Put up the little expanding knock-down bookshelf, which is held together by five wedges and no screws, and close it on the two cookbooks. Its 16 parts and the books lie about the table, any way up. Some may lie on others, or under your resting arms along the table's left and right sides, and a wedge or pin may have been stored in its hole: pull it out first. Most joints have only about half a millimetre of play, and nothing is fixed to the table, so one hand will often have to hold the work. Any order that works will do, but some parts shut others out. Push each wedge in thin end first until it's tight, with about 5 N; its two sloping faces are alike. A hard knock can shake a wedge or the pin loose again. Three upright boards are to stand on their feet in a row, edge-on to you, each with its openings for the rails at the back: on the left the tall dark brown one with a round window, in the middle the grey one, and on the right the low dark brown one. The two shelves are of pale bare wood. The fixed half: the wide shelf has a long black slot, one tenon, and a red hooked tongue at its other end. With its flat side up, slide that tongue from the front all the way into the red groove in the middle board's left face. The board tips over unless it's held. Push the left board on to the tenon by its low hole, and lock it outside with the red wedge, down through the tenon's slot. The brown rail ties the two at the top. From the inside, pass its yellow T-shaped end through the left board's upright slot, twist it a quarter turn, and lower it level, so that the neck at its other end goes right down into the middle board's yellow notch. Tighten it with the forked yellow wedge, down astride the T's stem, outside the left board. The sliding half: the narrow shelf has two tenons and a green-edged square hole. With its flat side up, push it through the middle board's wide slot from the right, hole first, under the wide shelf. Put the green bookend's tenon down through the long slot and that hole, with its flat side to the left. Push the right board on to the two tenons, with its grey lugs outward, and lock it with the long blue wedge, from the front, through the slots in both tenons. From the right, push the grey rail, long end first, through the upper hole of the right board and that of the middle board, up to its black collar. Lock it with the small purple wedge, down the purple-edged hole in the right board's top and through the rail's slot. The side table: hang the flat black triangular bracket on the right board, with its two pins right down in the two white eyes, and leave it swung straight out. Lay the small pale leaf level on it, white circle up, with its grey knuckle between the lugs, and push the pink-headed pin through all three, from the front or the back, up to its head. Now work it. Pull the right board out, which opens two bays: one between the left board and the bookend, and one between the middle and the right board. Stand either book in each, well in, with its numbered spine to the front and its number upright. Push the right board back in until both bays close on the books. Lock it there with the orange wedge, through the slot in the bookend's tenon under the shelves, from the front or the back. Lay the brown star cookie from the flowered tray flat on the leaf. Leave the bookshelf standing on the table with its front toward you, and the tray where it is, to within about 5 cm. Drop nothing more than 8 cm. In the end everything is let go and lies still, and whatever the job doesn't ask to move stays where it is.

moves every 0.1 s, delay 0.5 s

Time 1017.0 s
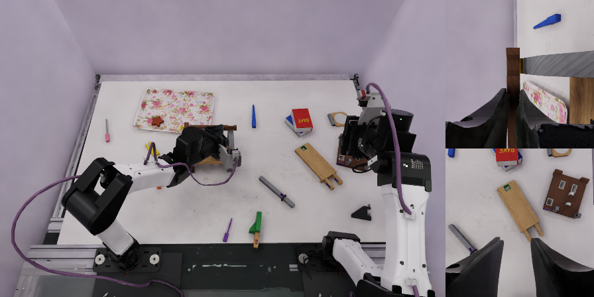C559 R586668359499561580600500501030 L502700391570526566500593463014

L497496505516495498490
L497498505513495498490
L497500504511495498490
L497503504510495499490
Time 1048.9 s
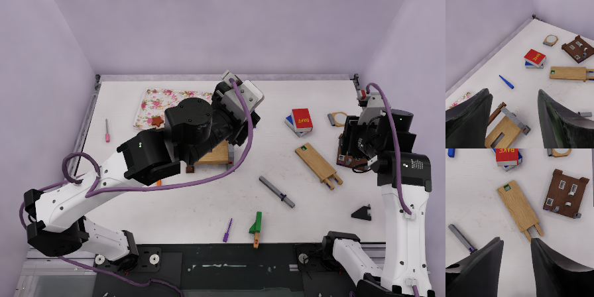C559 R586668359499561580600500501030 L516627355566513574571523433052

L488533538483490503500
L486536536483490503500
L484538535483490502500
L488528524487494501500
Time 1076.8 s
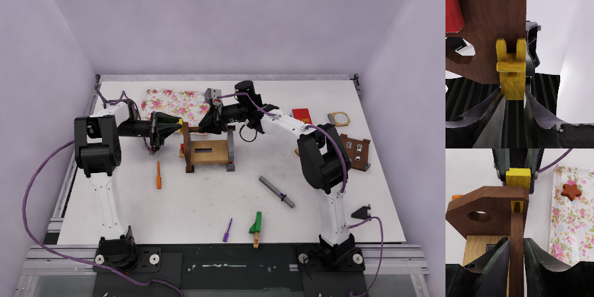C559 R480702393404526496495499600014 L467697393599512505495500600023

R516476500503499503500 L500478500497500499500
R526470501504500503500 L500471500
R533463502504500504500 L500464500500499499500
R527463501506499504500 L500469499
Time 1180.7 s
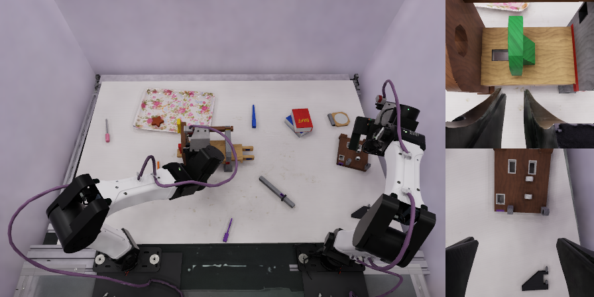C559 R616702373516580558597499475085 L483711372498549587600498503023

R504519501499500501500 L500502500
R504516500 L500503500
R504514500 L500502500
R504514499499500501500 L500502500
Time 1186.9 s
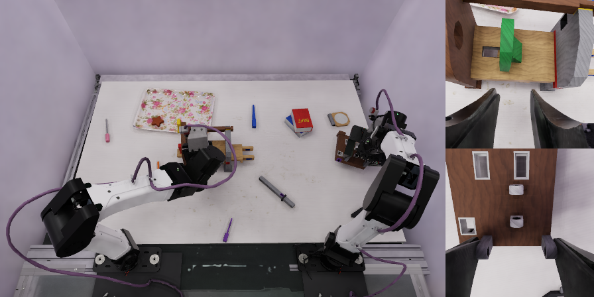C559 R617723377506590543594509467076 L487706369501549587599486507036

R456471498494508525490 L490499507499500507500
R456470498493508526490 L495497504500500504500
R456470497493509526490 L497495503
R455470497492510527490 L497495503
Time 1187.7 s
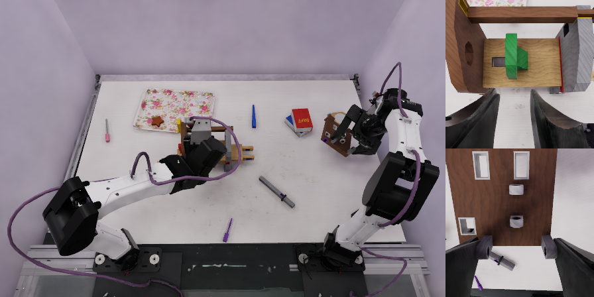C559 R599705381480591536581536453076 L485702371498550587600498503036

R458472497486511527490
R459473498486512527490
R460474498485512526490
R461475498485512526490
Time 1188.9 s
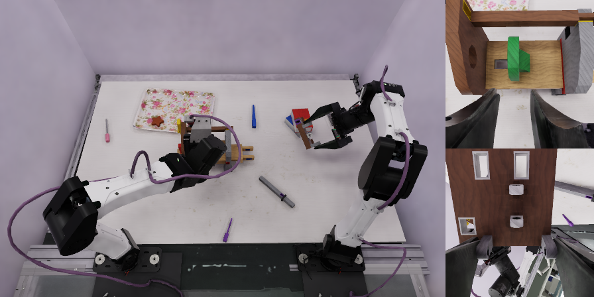C559 R570695382439578513536541416076 L484701372497550587600499503036

R466501505479513523490
R465510504479512522490
R465514505481511521490
R473508505487509517490
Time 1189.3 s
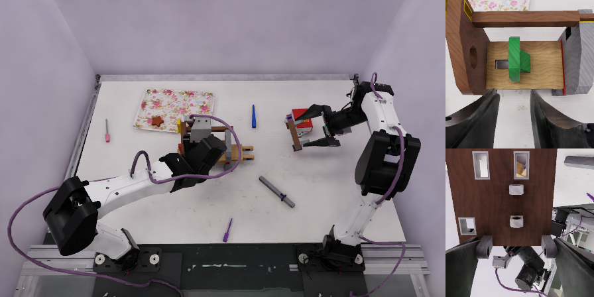C559 R563696384430571506522530407076 L484701372497550587600499504036

R475505501491507514490
R479500499494506512490
R479500495495504511490
R482498495496503511490
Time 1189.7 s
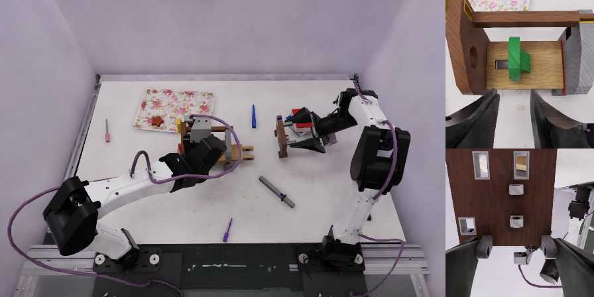C559 R554701385421562500510513401076 L484701372497550587600499504036

R485492496498502510490
R487491497498502510490
R488491496498502509490
R488492494498502509490
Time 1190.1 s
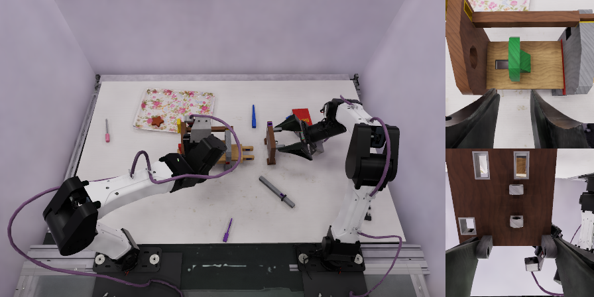C559 R547709384418557497505502400076 L484701372497550587600499504036

R487493493498501508490
R488494492498501507490
R489496492499500506490
R490496492499500505490
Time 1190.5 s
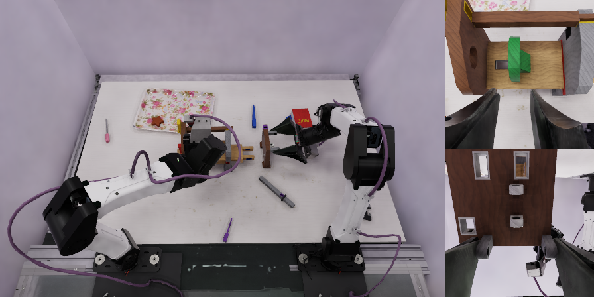C559 R543711384417556497504500400076 L484701372497550587600499504036

R493496492499500504490
R495496492
R496495492
R497495492
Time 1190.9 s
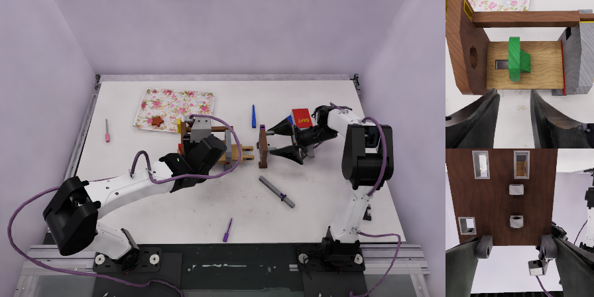C559 R540712384415552497503499400076 L484701372497550587600499504036

R497495492
R497495492
R498495494
R499495496
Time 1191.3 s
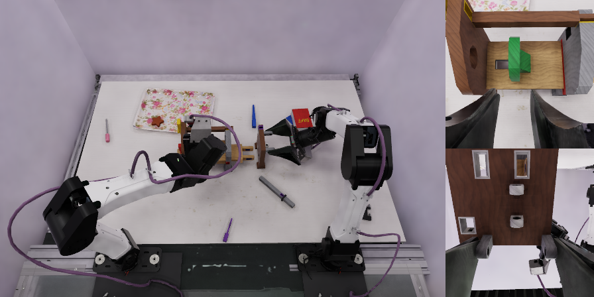C559 R539712384414551497503498400076 L484701372497550587600499504036

R501495499
R502495500
R502496500
R501496500
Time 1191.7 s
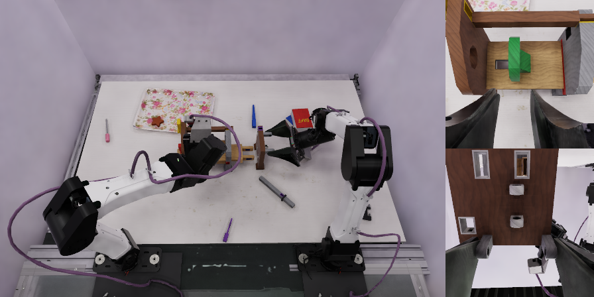C559 R539712382413549496504498400076 L484701372497550587600499504036

R501496501
R500497501
R500498501
hold
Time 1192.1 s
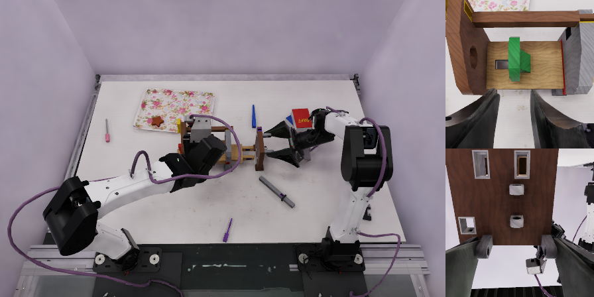C559 R538712382413549496504498400076 L484701372497550587600499504036

hold
hold
hold
hold
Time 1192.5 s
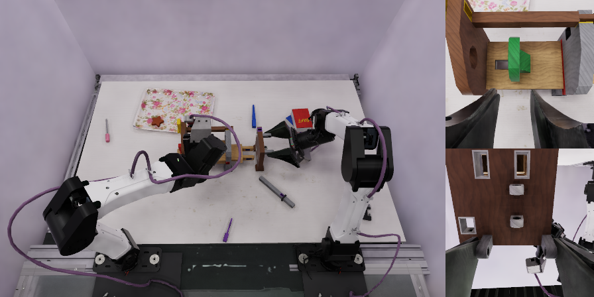C559 R538711381413549495504497400076 L484701372497550587600499504036

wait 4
R497501501501500502490 L502504508500502499494
R494502501501500503490 L505508516501503498494
R495502500501500504490 L504509516501503498495
R496502499500500504490 L502513515
R497500499500500503490 L500516510499503500500
R497499500500500503490 L498518509498503501500
R497499499499500503490 L495522506496502503500
R497499499499500503490 L494523503496502503500
R498499498499500503490 L494522500496502504500
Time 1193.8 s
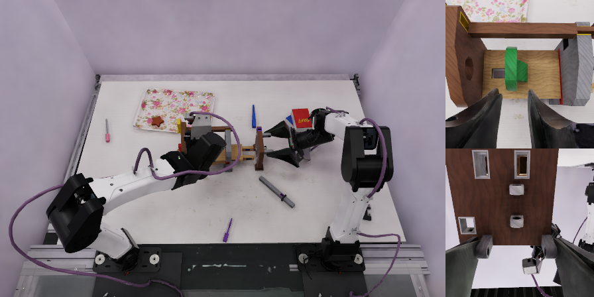C559 R538712382413549496503498400076 L485701377498547588600496504031

R498499499 L494521500496502503500
L494521501496502503500
L493522501496502503500
L494520499496502503500
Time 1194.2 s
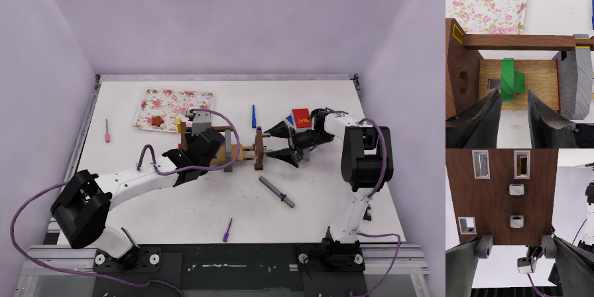C559 R538712382413549497503499400076 L485703381498547588600496504031

L495518496496502503500
L495515495496502503500
L495514495496502503500
L495514495496502503500
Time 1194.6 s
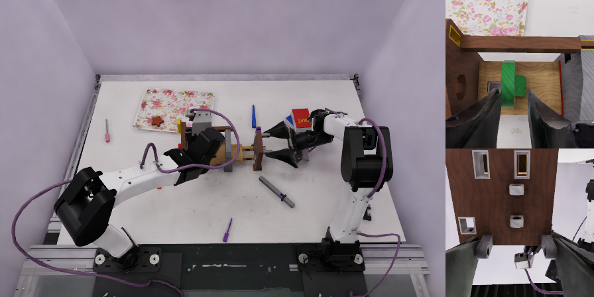C559 R537711382412547497503498400076 L485705382498547588600496505031

L495514495496502503500
L495513496497502503500
L496510497497502502500
L498505498
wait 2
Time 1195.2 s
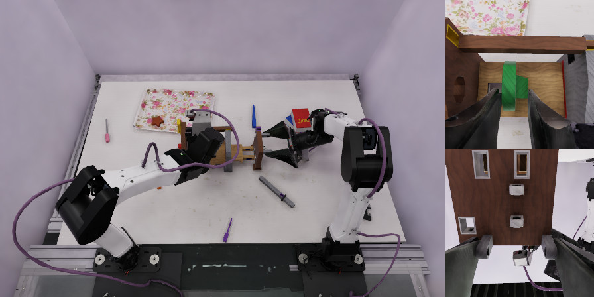C559 R537711382412547497503498400076 L485707382498548588600497505031

hold
L500499500501500500470
L500499500501499500470
L500498500501499499481
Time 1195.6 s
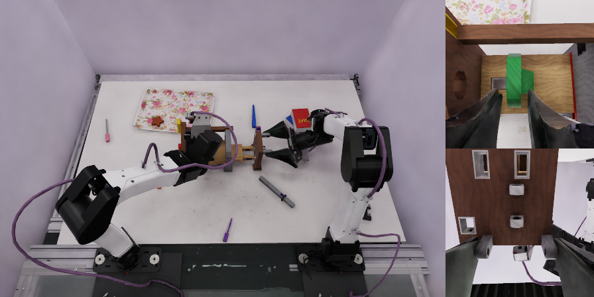C559 R537711382412547497503498400076 L483710381498551586600499503031

L500498500501499500488
L500498500501499500488
L500498500501499500488
hold
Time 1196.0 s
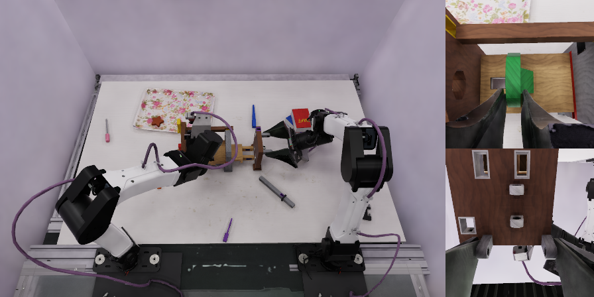C559 R537711382412547497503498400076 L484710381498551586600499502017

hold
hold
hold
L499499501
L499499501
L498499501
L499499501
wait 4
R500501499
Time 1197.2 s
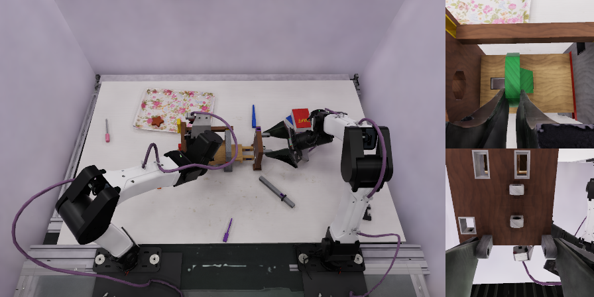C559 R537711382412547497503498400076 L483710381498550586600499503014

R499502499500500501490
hold
hold
hold
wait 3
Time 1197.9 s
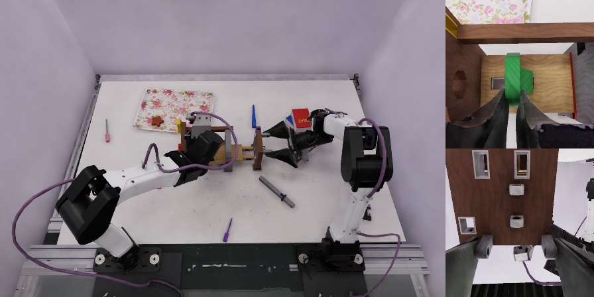C559 R537711382412547497503498400076 L483710381498550587600500503014

hold
hold
hold
hold
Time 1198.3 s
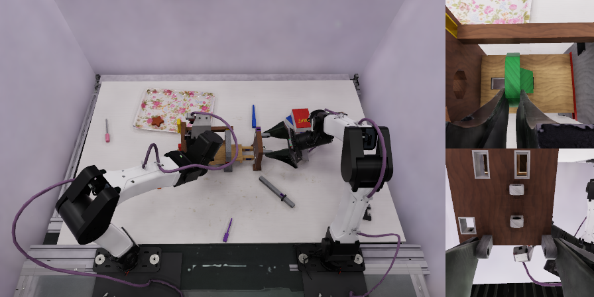C559 R537712382412547497503498400076 L483710381498550587600500503014

hold
R499499500
R498499500
R497500501
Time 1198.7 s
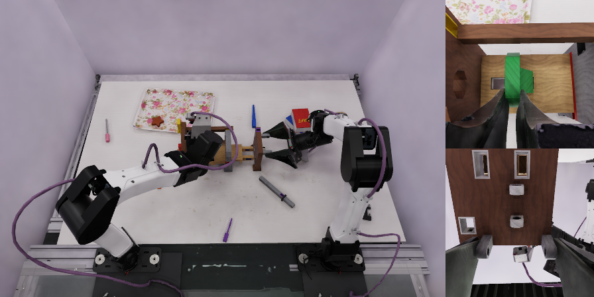C559 R537712381412547497503499400076 L483710381498550587600499503014

R497500501
R497500501
R495500500
R493500500
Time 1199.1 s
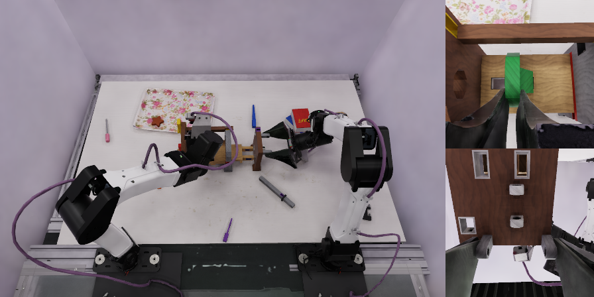C559 R537712381411546497503498400076 L483710381497550587600499503014

R493499500
R496499500
R498499500
hold
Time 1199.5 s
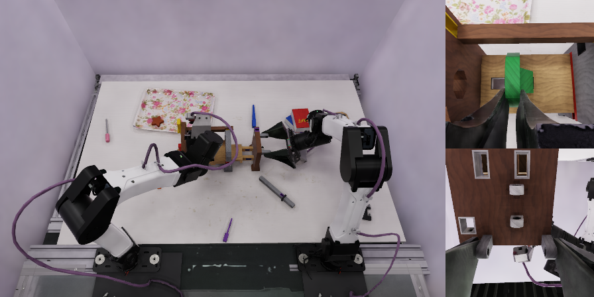C559 R536712381411546496503498400076 L483710381497550587600499503014

hold
hold
hold
R496499501
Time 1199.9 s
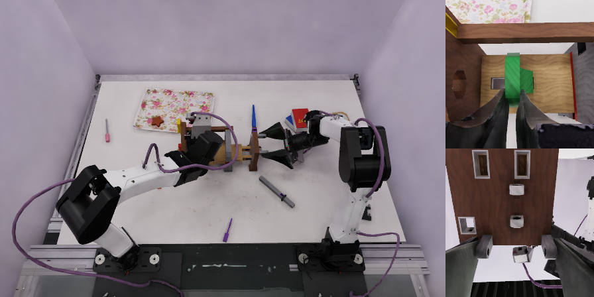C559 R534712381411544496504498400076 L483710381497550587600500503014

R492499503
R489499503
R487499502
R486500502
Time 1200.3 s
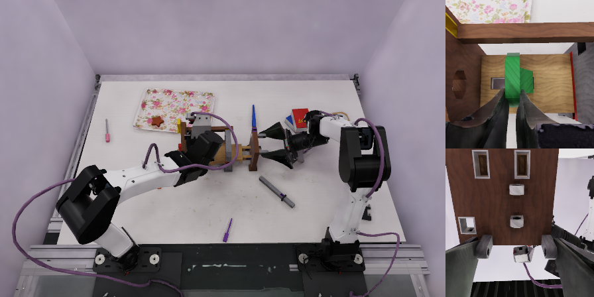C559 R534712381410544496503498400076 L483710381497550587600500503014

R487500501
R489501502
R489502500500500498490 L503500500
R488502499 L504500499499502498490
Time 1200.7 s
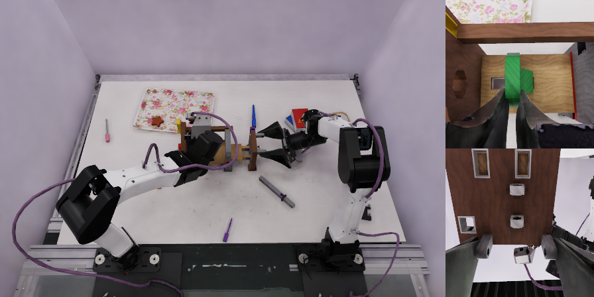C559 R532711382410544496503498400076 L483710381497550587600500504014

R489502499 L505500499499502497490
R488502498500499498490 L505499499499502497490
R487501498 L505499499499502497490
R488502497 L505499499499502497490
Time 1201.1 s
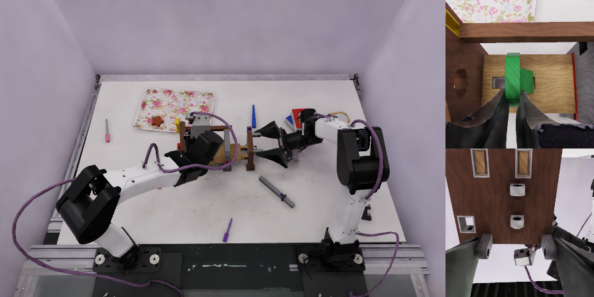C559 R529711382410544497503498400076 L482710382495549587600501505014

R489502497 L506499499499502497490
R489501497500498498490 L506499499499502497490
R490502497500498498490 L506499499499502497490
R490502497500498498490 L506499499499502497490
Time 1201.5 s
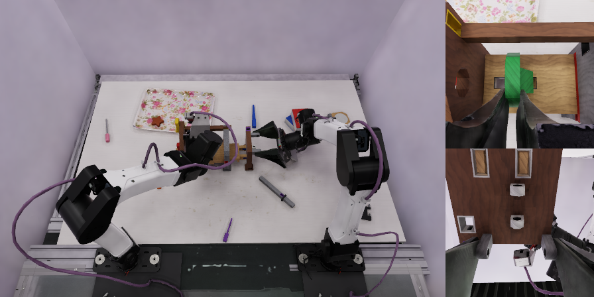C559 R528711382410544497502498400076 L481710382494549587600502506014

R490502497500498498490 L506499499500502497490
R490501497500498498490 L506499499500502497490
R490501497500498498490 L506499499500502497490
R490501497500498498490 L506499499500502497490
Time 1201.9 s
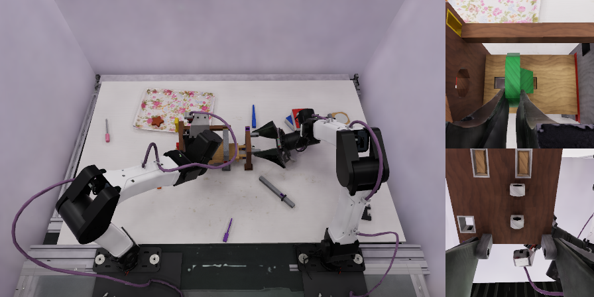C559 R528711382410544497502499400076 L481710382494550587600502506014

R490502497500498498490 L506499499500502497490
R490501497500498498490 L506499499500502497490
R490502497500498498490 L506499499
R490501497500498498490 L506499499
R493500496500497500490 L506499499
R497499495501496503490 L506499499
R500500495501496504490 L506499499
R502500496501497505490 L506499499
R504500497501497505490 L505499499
R506501498500497506490 L505499499
R507501499500498507490 L503499500
R507501499500498508490 L502499500
R504500500500498506490
R502500500500498505490 L497499500
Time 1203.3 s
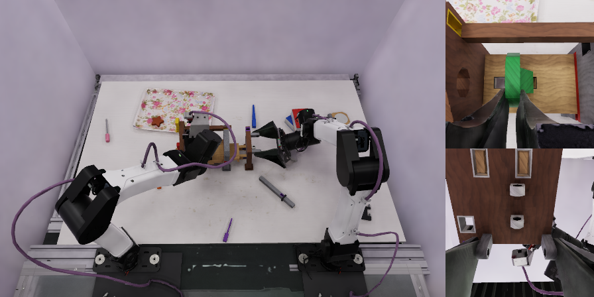C559 R528711382410544497503500400076 L481710382495550586600501505014

R501500500500498504490 L491500500501497505490
R501500501500498503490 L490500501501497505490
R501500501500498503490 L490500501501497505490
R501500501500499503490 L490500501501497505490
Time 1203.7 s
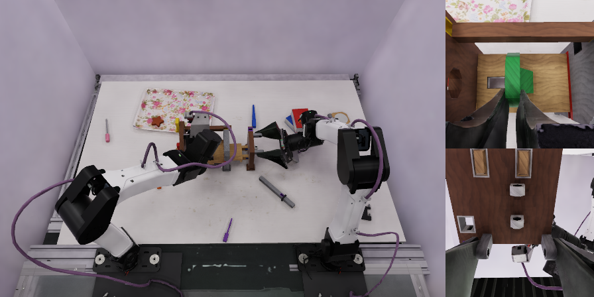C559 R530712382409541497503500400076 L485710382501551586600495502014

R501500502 L490500501501497505490
R501499502 L489500502501497505490
R500499502 L490501501501497505490
R500499502 L490500501501497505490
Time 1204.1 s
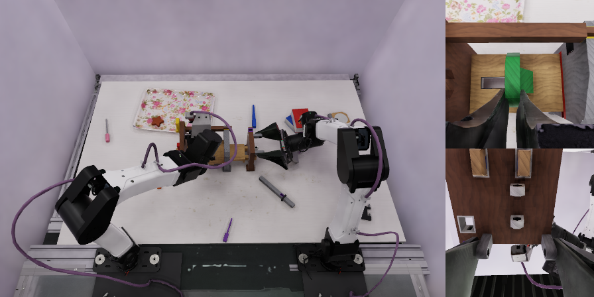C559 R530712381408539496504499400076 L485710381501551586600495501014

L491501501500497504490
L491501501500497504490
L491501502500497504490
L491501501500498504490
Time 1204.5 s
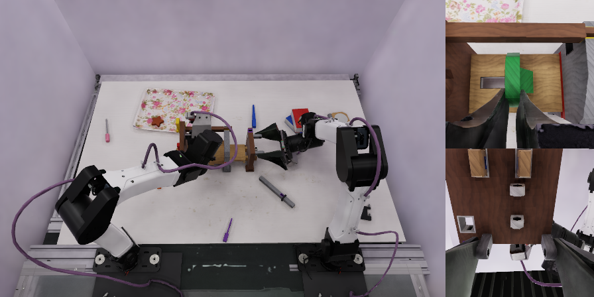C559 R530712381407537495505499400076 L485710381502551586600495501014

R499498502501502500490 L491501501500498504490
R497497504501503500490 L492501501500498504490
R496496502501503500490 L493501500500498504490
R496497498 L494501500500499503490
R497497495 L497501500
R497497494
R496498495
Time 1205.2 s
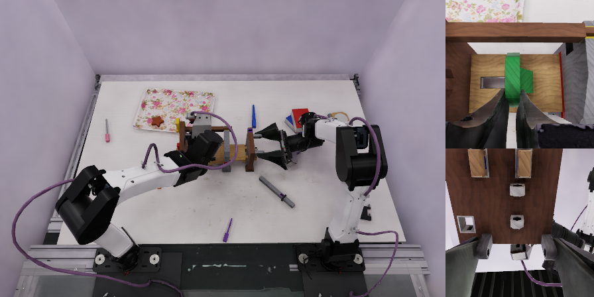C559 R530712381407537495505499400076 L485710381501550586600496501014

R495498496
R495498496 L501502499
R495498496 L502502499
R496498495 L503502499
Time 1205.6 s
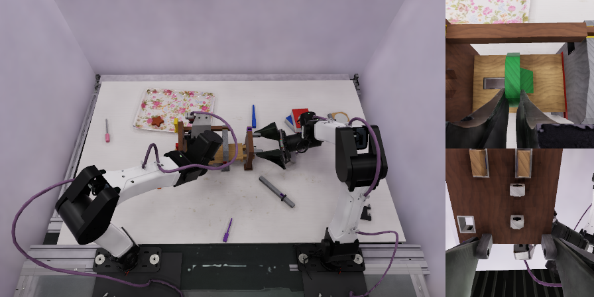C559 R529712382407536496503499400076 L484709382498549587600499503014

R496498494 L503501499
R497499494 L503501500
R498500495 L503501500
R498500495 L503501500
